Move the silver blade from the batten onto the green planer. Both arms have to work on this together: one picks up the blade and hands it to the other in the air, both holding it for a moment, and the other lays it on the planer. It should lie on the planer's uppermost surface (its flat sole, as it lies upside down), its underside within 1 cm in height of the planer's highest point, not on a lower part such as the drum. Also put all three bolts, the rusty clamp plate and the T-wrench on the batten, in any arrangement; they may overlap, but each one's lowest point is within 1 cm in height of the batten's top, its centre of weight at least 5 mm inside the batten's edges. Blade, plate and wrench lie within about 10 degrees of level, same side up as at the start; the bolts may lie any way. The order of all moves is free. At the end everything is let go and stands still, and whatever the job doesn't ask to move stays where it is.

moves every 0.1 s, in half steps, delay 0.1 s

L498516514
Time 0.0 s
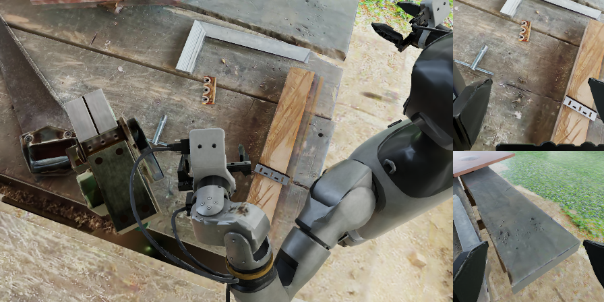C570 R592673392437529572575502566082e627684324 L501657306498561579599493507082e519651246

L497530529
L498562558496502499490
L500588578491504498490e475524533
L502602598484506497485e465506541
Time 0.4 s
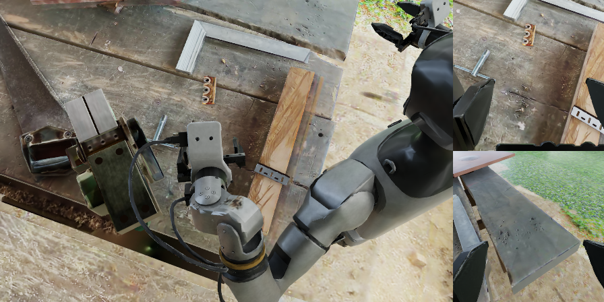C570 R592673392437529572575502566082e627684324 L499663313496561579599495509075e516655250

L504602608481508497490
L500592618474508499485
L499594614467508499489
L497596610454508498488
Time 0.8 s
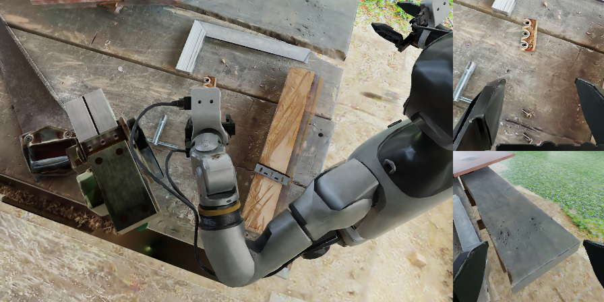C570 R592673392437529572575502566082e627684324 L498677334499569572600498504057e508653263

L492606603444506498493
L495622590428508499495
L482626571415508507500
L469588550433504514500
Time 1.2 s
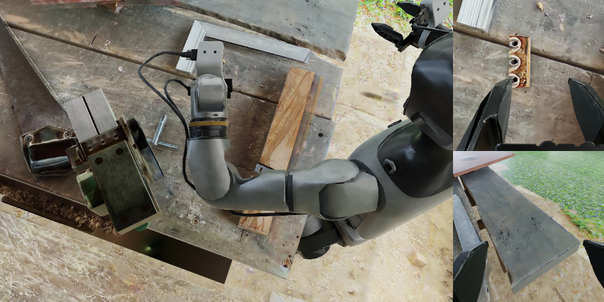C570 R592673392437529572575502566082e627684324 L500692357507586550600495495047e503651294

L456556531452500517500
L463526510475498511500
L474500507492500509500
L482486503
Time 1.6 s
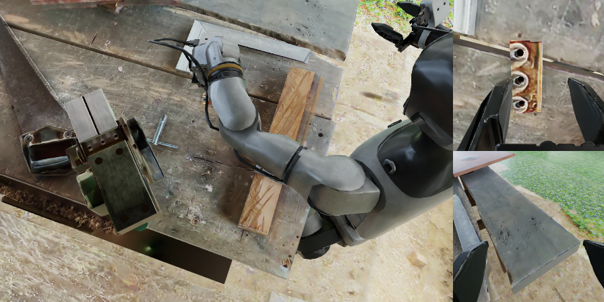C570 R592673392437529572575502566082e627684324 L497703362503597524600498495046e512648316

L497482513506504502500
L498482512
L498482512
L499484510
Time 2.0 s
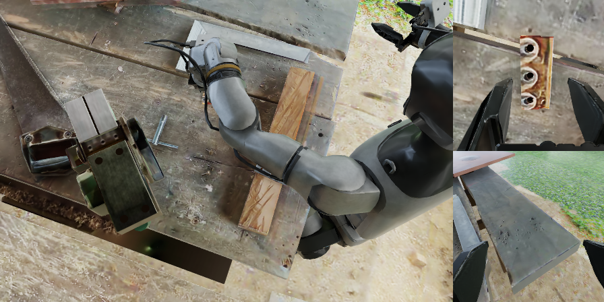C570 R592673392437529572575502566082e627684324 L496703362502597524600499495046e512648316

L501490508
L500494506
L500498503
hold
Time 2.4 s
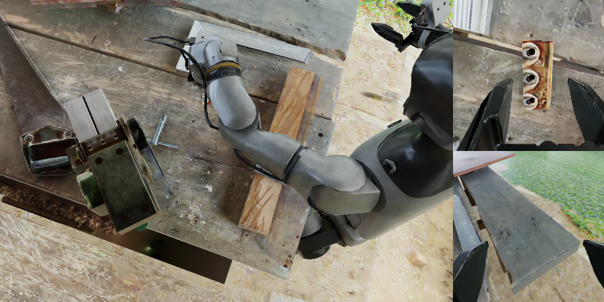C570 R592673392437529572575502566082e627684324 L495701363502597525600500494046e512647316

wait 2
L501504498
L500508497
L503512497
L501516496
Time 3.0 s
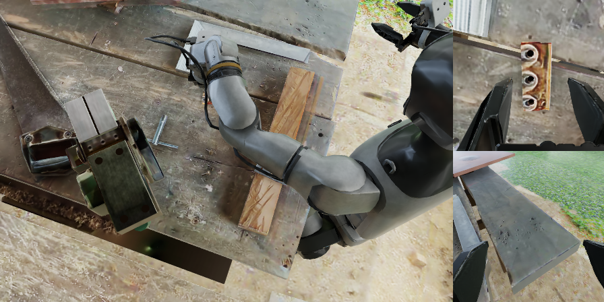C570 R592673392437529572575502566082e627684324 L496702363501597525600500494046e512647316

L501516496
L501512496
L503512497
L501514498
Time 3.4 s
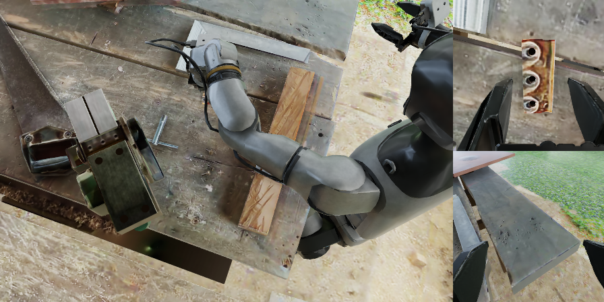C570 R592673392437529572575502566082e627684324 L495704363501597525600501494046e512648315

L501516498
L501514498
L504514498
L503516497
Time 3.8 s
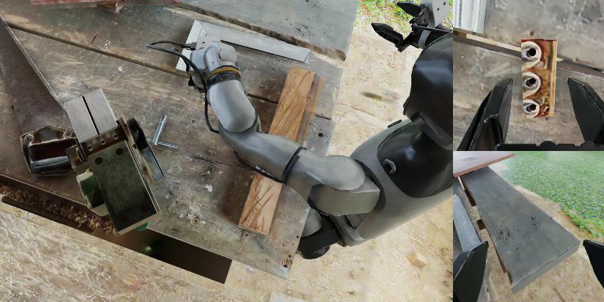C570 R592673392437529572575502566082e627684324 L495706363501597525600501494046e512649315

L504516498
L503514500
L503514500
L501516498
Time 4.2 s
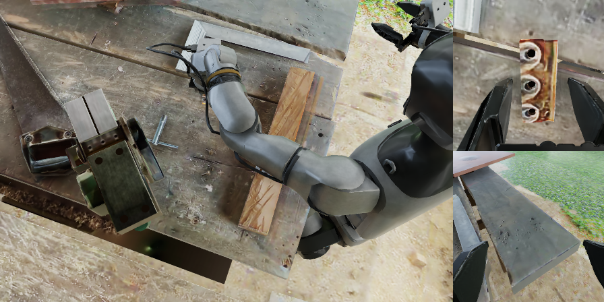C570 R592673392437529572575502566082e627684324 L496707363501597525600500494046e512650315

L501518496
L500500500500500500500
L500500500
hold
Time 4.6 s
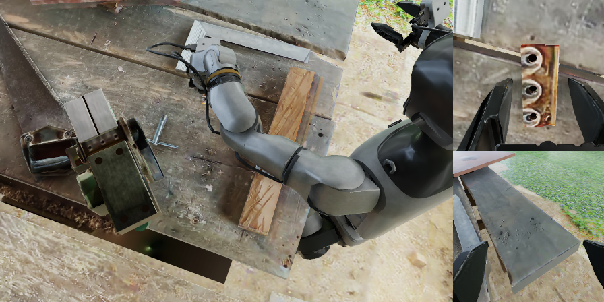C570 R592673392437529572575502566082e627684324 L495708364501596527600500494046e512651316

hold
L500502497500500500460
L500502497500500500460
L501502498500500500469
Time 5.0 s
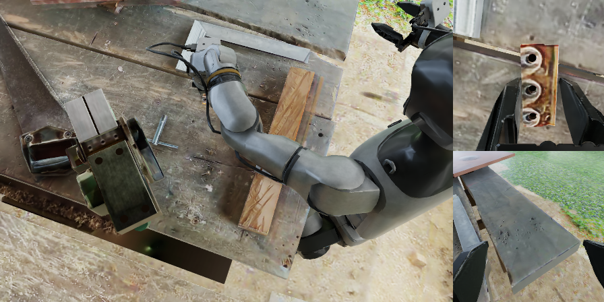C570 R592673392437529572575502566082e627684324 L496707364502596527600500493029e512651316

L500504497498498499475
L500502497498498499475
L500502497500498500475
hold
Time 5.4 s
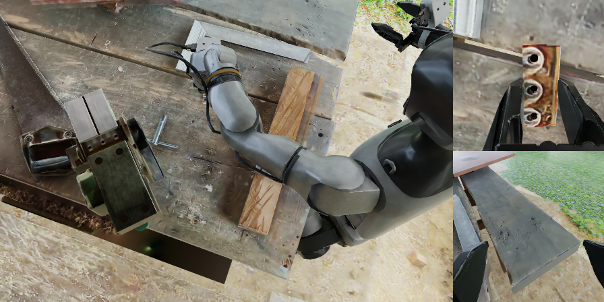C570 R592673392437529572575502566082e627684324 L495707364501596527600500493026e512651316

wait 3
L500498500
L500492500
L506482500498502499490
L511470499500506500490
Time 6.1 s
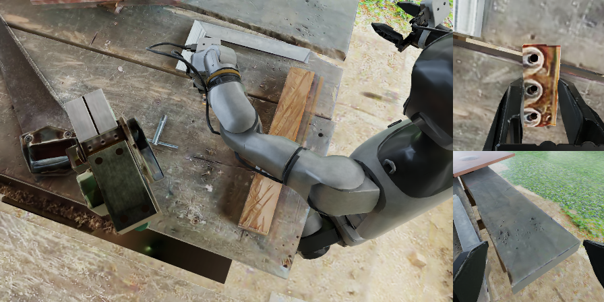C570 R592673392437529572575502566082e627684324 L495707363501597526600500494026e512650315

L534458503502520501490
L556450505504530501490
L593450507504544501490
L616452508506554500490
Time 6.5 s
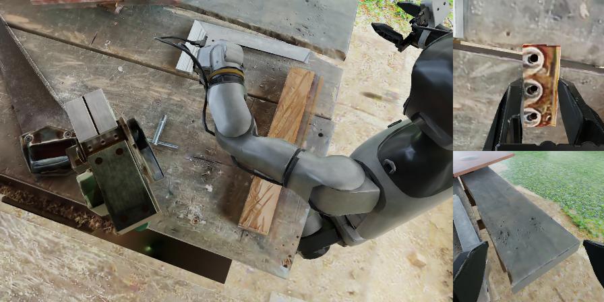C570 R592673392437529572575502566082e627684324 L502702362504597525598500483026e510649313

L637460508506562500490
L643466507506564500490
L643478507504564501490
L638488506504562501490
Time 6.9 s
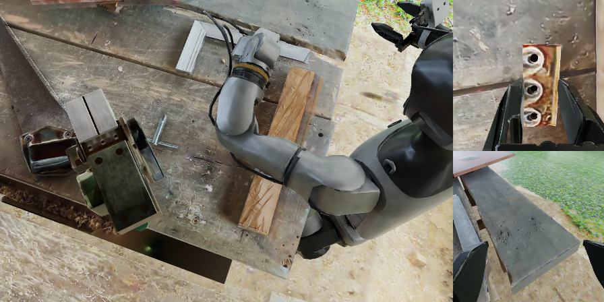C570 R592673392437529572575502566082e627684324 L525697362514597522586499449026e511648315

L612504503503550500490
L592512502503542500490
L560514506504528501490
L539514509506518502490
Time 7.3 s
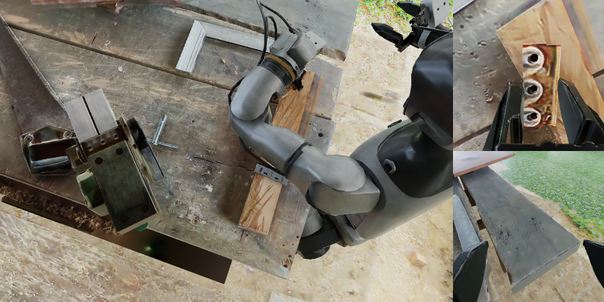C570 R592673392437529572575502566082e627684324 L545699362521597516567498426026e517649321

L517510511506508502490
L508508509504504501490e503492503
L502502507504502501516e499488502
L503500503501502498516
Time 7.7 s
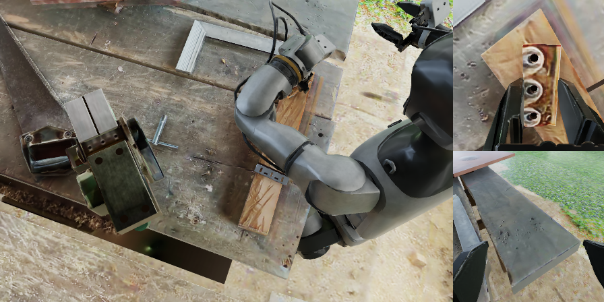C570 R592673392437529572575502566082e627684324 L548701363520597517563500422027e519650322

L503500503501502498512
L506500500
L506500500
L506500500
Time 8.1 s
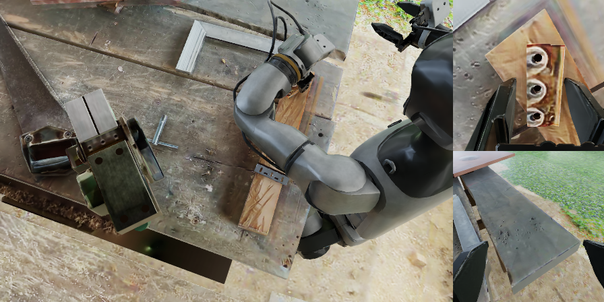C570 R592673392437529572575502566082e627684324 L547701364520596518563501422040e518648322

L506500500
L506500500
L506500500
L506500500
L506494500
L506490500
L503478500
L500468503
L480466499502496501500
L460468492500490506500
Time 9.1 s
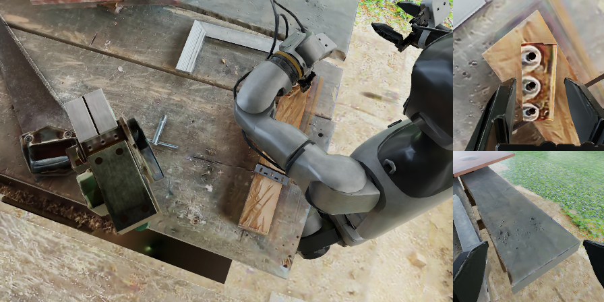C570 R592673392437529572575502566082e627684324 L547699362520597516562500422040e518647322

L424476478497482510500
L399484468493478515500
L377494460492474519500
L371500457490474521500
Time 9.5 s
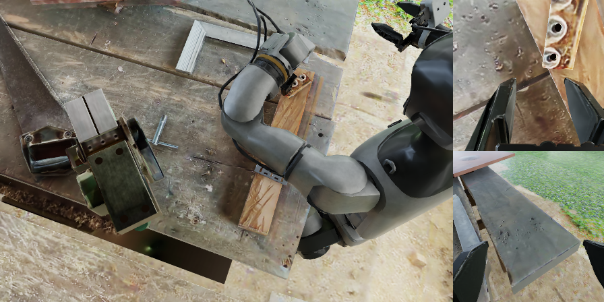C570 R592673392437529572575502566082e627684324 L533696357512598513572500430040e512643316

L367502459492474522494
L366502461492474522494
L362502463491474524495
L357502461489472525500
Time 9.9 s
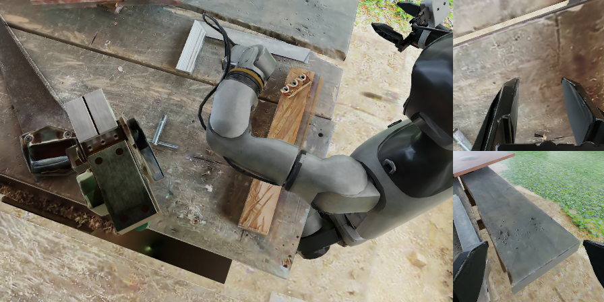C570 R592673392437529572575502566082e627684324 L509698348499600506582505444035e506639308

L355502462489472525500
L352502459489470525500
L356500460489470525500
L362500460488472524500
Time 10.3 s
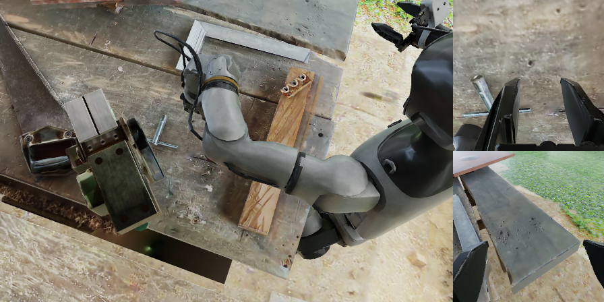C570 R592673392437529572575502566082e627684324 L486699341486599497590512459034e505639306

L392500467489478519500
L415496473493484518500
L447492482497490510500
L471494488499496507500
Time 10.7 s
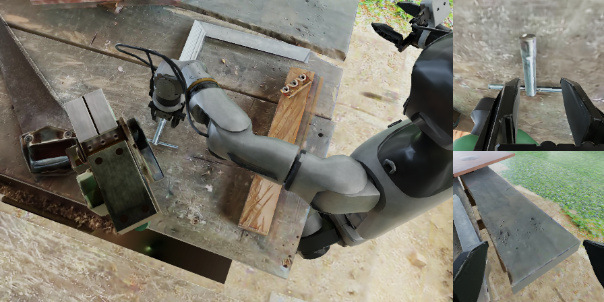C570 R592673392437529572575502566082e627684324 L470700336479597490593517469034e507642309

L485494493
L490496494
L491494495
L491494495
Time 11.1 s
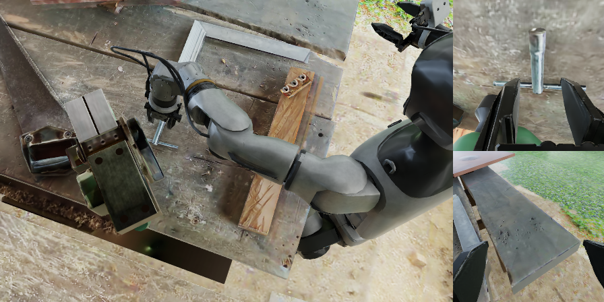C570 R592673392437529572575502566082e627684324 L468700336478597490593518469034e507643309

L491494495
L494496498
L496496499
L497498500
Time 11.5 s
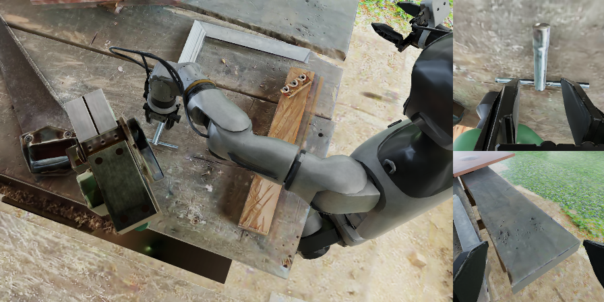C570 R592673392437529572575502566082e627684324 L467700335477597489593519470034e507643309

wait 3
L497506500
L497514497
L497530497
L501544498
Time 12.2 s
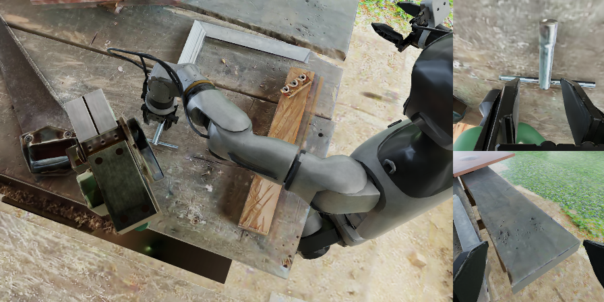C570 R592673392437529572575502566082e627684324 L466700334475596489593521470034e507644309

L504540501
L503528503
L506516502500498497467
L504512501500498497467
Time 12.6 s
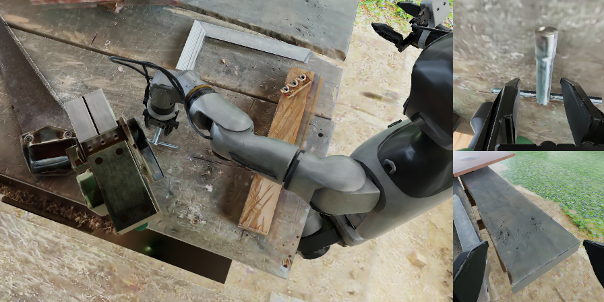C570 R592673392437529572575502566082e627684324 L466706334475596489593521470026e508647311

L504508498500498497481
L503508497500500497487
L503508497498500499487
L503506497498500499487
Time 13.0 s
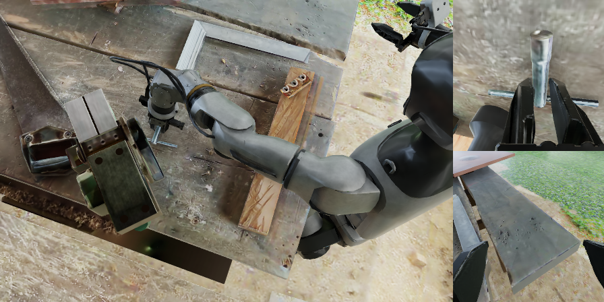C570 R592673392437529572575502566082e627684324 L466706335475596489593520470014e509648312

L503506497
L503506497
L503506497
L503506497
L503506497
L503506497
L503506497
L503506497
L503500497
L503494497
L508482499498504499490
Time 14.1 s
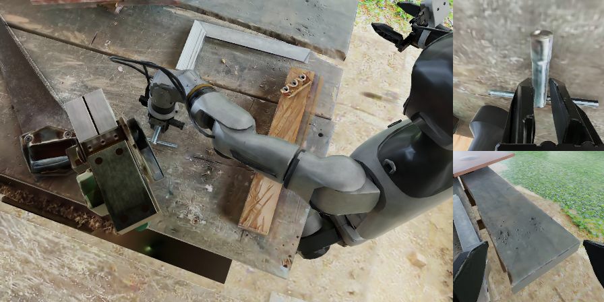C570 R592673392437529572575502566082e627684324 L466706335475596489593520470014e508648311

L513468500498506499490
L536456507500520500490
L558452512502532501490
L593458513500550500490
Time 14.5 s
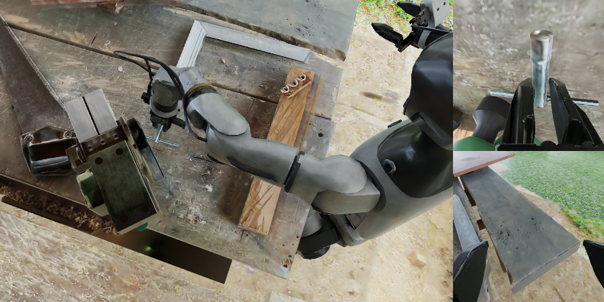C570 R592673392437529572575502566082e627684324 L469701334475596490591520464014e506642306

L622466516500564500490
L638474516500574500490
L642476517500576500490
L642480517501578498490
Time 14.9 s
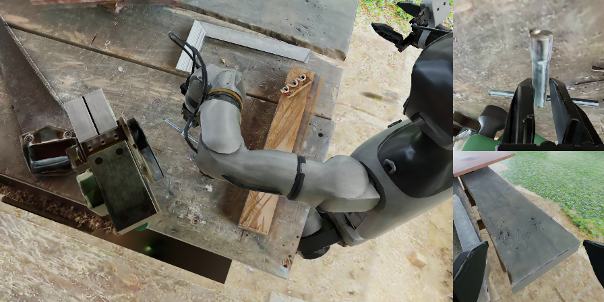C570 R592673392437529572575502566082e627684324 L489696336474596499572519433014e503635299

L641482516503576500490e504498514
L641486516506576500490e508506530
L640488520507578501490
L636494518506576500490
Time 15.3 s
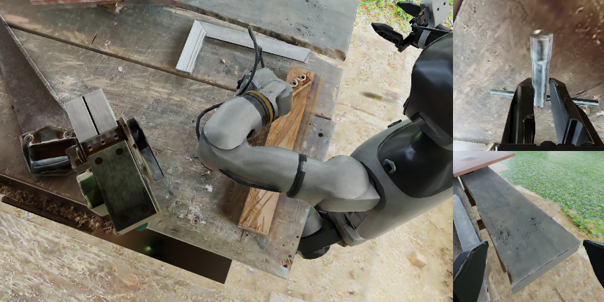C570 R592673392437529572575502566082e627684324 L513695337477597509535517408014e505634302

L635500516506574500490
L613504514508562499490
L595510512508550499490
L562514510506532500490
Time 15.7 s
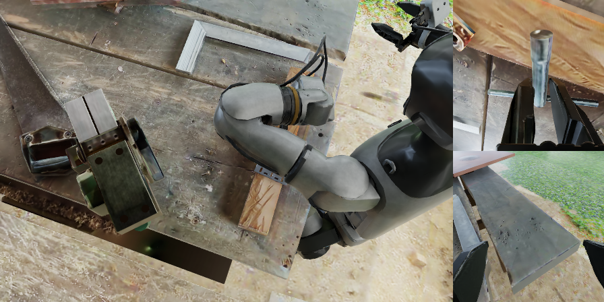C570 R592673392437529572575502566082e627684324 L536696339484597519493518402014e511636314

L542514509504522498490
L516510506503510500490
L510508503503506500490
L506504502503504500514
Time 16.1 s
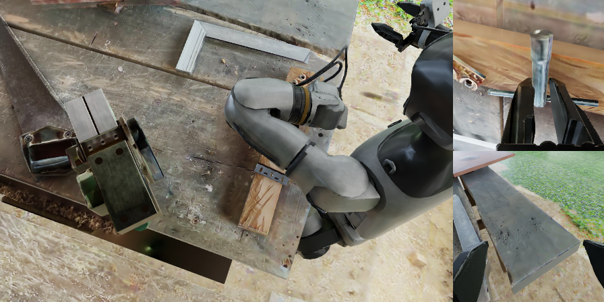C570 R592673392437529572575502566082e627684324 L542699340486597521482519404014e515639319

L505500504503502500512
L505498504501502498509e503488503
L506498502e503488503
L505498497
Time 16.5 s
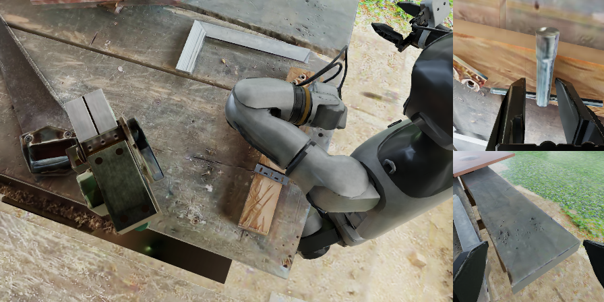C570 R592673392437529572575502566082e627684324 L542700341486596523482520404024e515639320

L506498500
L506496500
L503496503
L503496503
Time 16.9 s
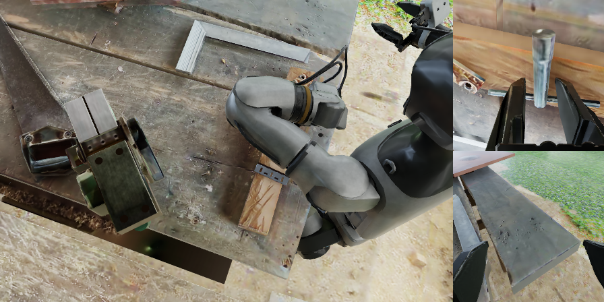C570 R592673392437529572575502566082e627684324 L542700340486597522481519404024e515639320

L503498503
hold
hold
hold
